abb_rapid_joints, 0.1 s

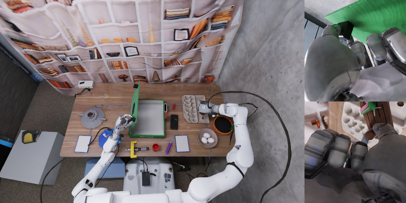R joints 13 -71 -62 -66 -97 64 -35, 602 -445 200, 45 -31 -83, -51 -86 5, 16, tips -46 -150 229, -45 -173 229, -19 -137 132, 1 -142 128, 18 -151 119. L joints 54 41 34 -93 -50 -50 -11, 468 107 332, -6 -94 34, 100 -6 0, 16, tips -75 152 219, -76 177 220, -42 139 132, -21 145 131, -2 149 119. Camera 58 -13 1304, 49 -2 -87, -1 -100 1
T_ROB_R: MoveAbsJ [13.1,-70.7,-61.7,-66.3,-97.0,63.6,-35.1], vmax, fine, tool0;
T_ROB_R: g_MoveTo 16.0;
T_ROB_R: Set_thumb [-46.5,-150.5,228.9];
T_ROB_R: Set_index [-44.9,-173.3,228.6];
T_ROB_R: Set_middle [-18.9,-137.5,131.6];
T_ROB_R: Set_ring [0.7,-142.0,128.1];
T_ROB_R: Set_little [17.8,-150.9,119.1];
T_ROB_L: MoveAbsJ [54.4,41.4,34.4,-92.9,-49.9,-49.9,-11.0], vmax, fine, tool0;
T_ROB_L: g_MoveTo 15.6;
T_ROB_L: Set_thumb [-75.3,151.9,219.4];
T_ROB_L: Set_index [-76.4,177.5,220.4];
T_ROB_L: Set_middle [-41.8,139.3,131.8];
T_ROB_L: Set_ring [-20.7,144.7,131.3];
T_ROB_L: Set_little [-1.6,149.0,119.1];

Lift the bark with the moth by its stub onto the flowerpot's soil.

T_ROB_R: MoveAbsJ [13.8,-67.2,-62.2,-55.5,-98.3,61.8,-35.1], vmax, fine, tool0;
T_ROB_R: g_MoveTo 0.0;
T_ROB_R: Set_middle [-19.0,-137.5,131.5];
T_ROB_L: g_MoveTo 0.0;
T_ROB_L: Set_thumb [-75.2,152.1,219.3];
T_ROB_L: Set_index [-76.2,176.9,220.2];
